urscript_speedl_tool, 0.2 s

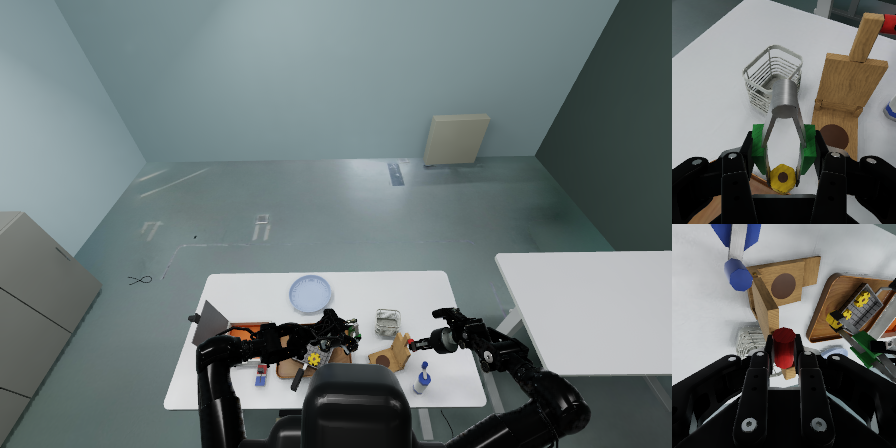R 256 1038 404, -48 85 21, -87 -42 -27, 22. L 49 1044 454, 65 66 37, 49 0 -87, 49. Camera 1239, -1 72 69, 100 2 0

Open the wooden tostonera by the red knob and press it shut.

speedl(in_tool([0.000, 0.000, 0.000, 0.00, 0.00, 0.00]), a=5) # right
rq_move(255) # right
speedl(in_tool([0.072, 0.111, 0.077, -0.02, 0.02, 0.03]), a=5) # left
rq_move(148) # left
